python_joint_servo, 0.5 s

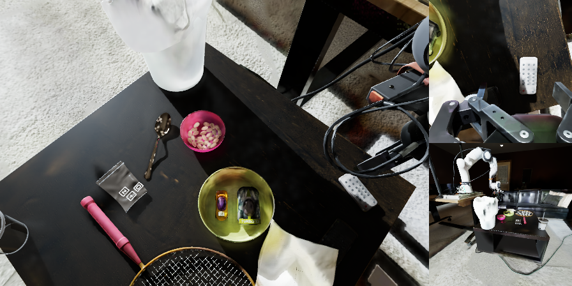R joints 32 55 9 -116 -54 159 15, 349 352 170, 5 -15 -99, -97 25 -9, 89. Camera 731 295 682, -30 -33 -89, -74 67 0
arm.servo_j([0.551, 0.958, 0.166, -2.017, -0.947, 2.779, 0.265])
arm.gripper.move(0.089)

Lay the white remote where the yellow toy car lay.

finish()
